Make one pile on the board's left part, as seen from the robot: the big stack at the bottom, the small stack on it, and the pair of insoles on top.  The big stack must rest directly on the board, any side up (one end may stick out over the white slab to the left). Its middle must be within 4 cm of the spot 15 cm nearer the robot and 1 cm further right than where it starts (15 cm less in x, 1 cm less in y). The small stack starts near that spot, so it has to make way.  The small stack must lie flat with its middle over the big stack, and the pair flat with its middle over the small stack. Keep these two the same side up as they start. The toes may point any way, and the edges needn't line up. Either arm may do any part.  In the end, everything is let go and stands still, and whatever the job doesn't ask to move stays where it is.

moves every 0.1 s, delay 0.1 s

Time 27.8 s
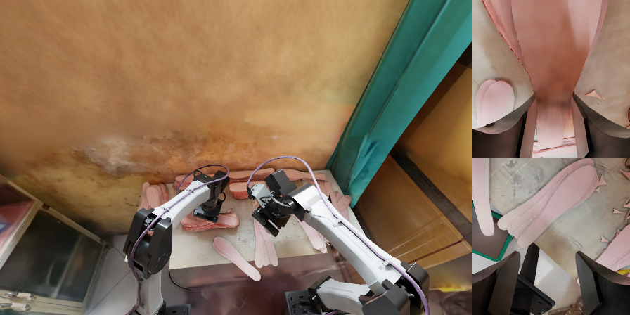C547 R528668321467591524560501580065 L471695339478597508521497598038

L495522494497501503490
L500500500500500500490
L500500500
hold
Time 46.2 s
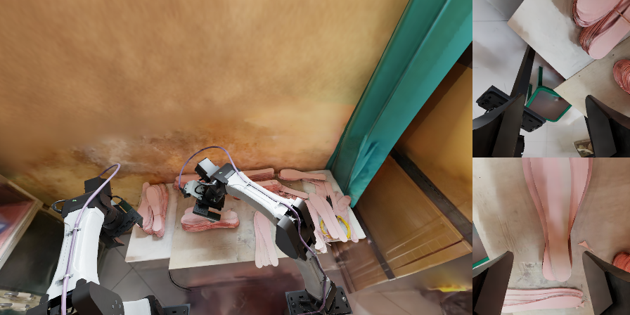C547 R475675337455589501513506599081 L402668311484597516560497580070

R529478506505516503500
R524479506506514503500
R519481504505512502500
R516482504505511502500
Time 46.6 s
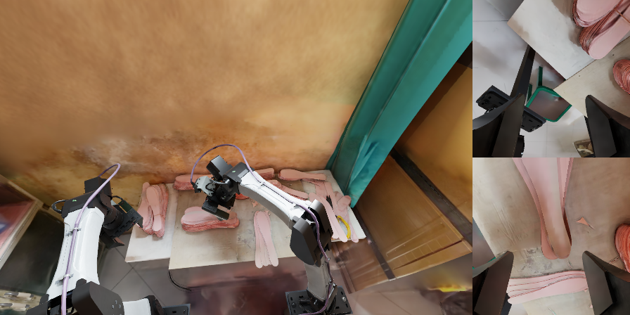C547 R483673338455589506525505597081 L402668311484597516560497580070

R514483504505510502500
R514485503505509502500
R513484504505508502500
R513483504505508503500
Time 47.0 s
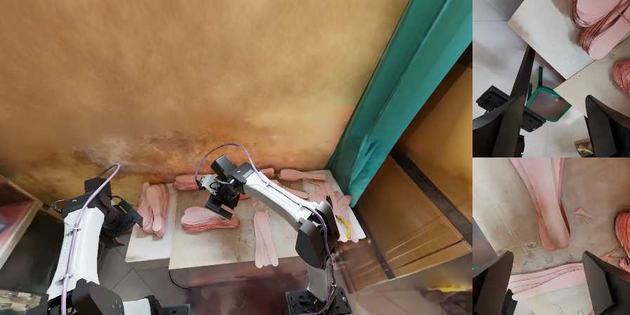C547 R486672338456589509530505595081 L402668311484597516560497580070

R513483504505508502500
R513484503505507502500
R509485503505506502500
R507487502505505502500
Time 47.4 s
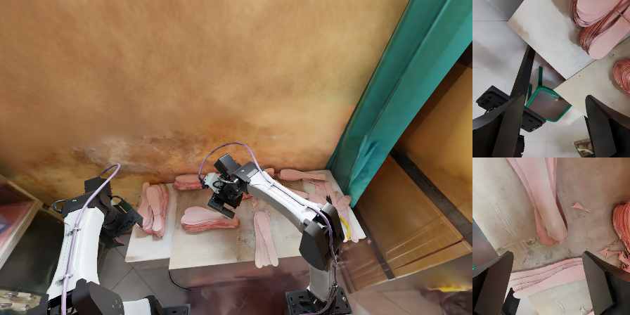C547 R488670338456589511533505594081 L402668311484597516560497580070

R506488502505505502500
R505488502505504502500
R505487503505504502500
R504486503505504502500
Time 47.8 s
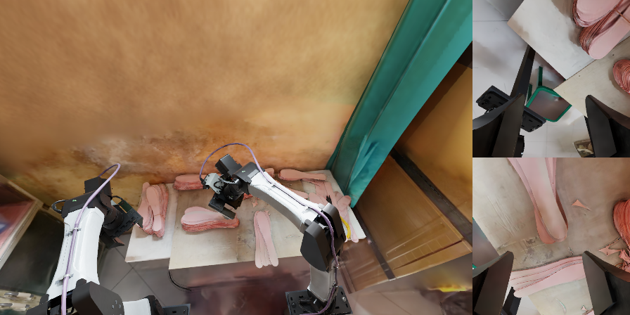C547 R489671338456589511533505594081 L402668311484597516560497580070

R504486503505504502500
R504486503505504502500
R504486503505504502500
R504486503505504502500
R503488503504503502500
R502492503503502502500
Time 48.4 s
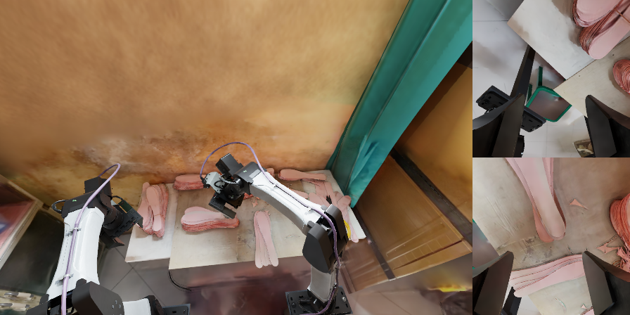C547 R489668338455588514535503594081 L402668311484597516560497580070

R501499502
R501502501
R501502501
hold
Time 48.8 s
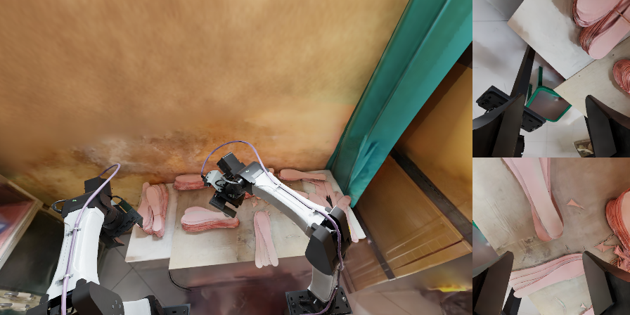C547 R490667339455588515536502593081 L402668311484597517560497580070

hold
hold
hold
hold
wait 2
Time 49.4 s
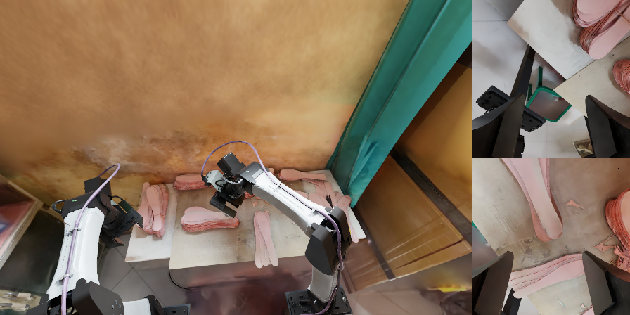C547 R490668339455588516536502593081 L402668311484597517560496580070

hold
hold
hold
hold
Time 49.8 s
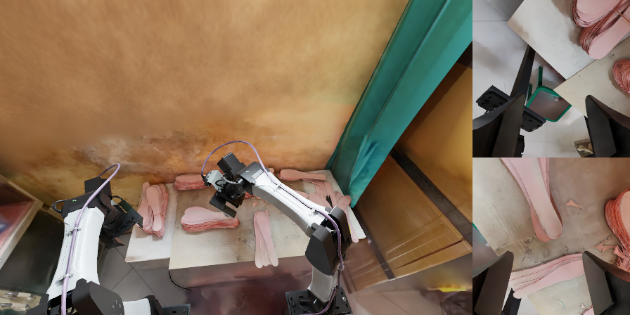C547 R490667339455588516536502593081 L402668311484597516560497580070

hold
hold
hold
hold
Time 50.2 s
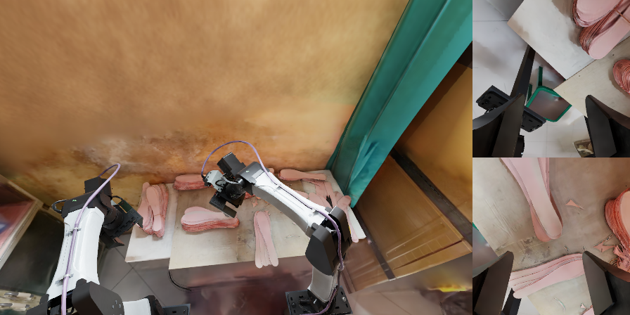C547 R490667339455588516536502593081 L402668311484597516560497580070

done
